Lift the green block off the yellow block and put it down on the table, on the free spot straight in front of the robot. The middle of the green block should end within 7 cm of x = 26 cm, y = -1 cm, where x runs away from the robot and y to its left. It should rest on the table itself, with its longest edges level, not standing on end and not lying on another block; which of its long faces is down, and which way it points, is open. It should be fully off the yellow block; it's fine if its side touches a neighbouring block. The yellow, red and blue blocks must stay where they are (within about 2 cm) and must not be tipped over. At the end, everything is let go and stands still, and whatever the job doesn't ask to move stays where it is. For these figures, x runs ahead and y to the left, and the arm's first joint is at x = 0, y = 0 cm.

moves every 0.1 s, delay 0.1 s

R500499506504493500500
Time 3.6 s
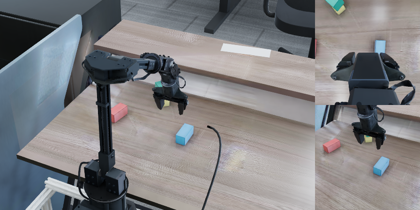C535 R513699531512597520410503543051

R498500512508488502500
R500500517511487502500
R501500521511487501500
R501500526511487502500
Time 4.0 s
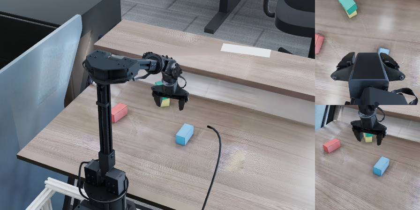C535 R513698535507595531403499524051

R502500529511487502500
R502502529510487502500
R502503529510487501500
R502505529510487502500
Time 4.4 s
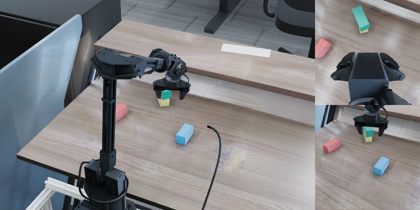C535 R512698548495588546400496496051

R502505527509489502500
R502505517505494502500
R501505514505494502500
R499504515507492502500
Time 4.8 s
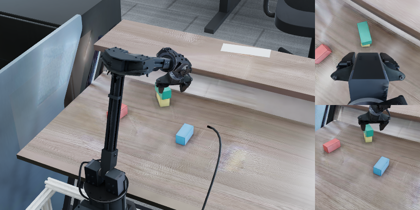C535 R513698555488583554402497482051

R499505514506492502500
R500504508503496502500
R499504506503496503500
R498503507504494503500
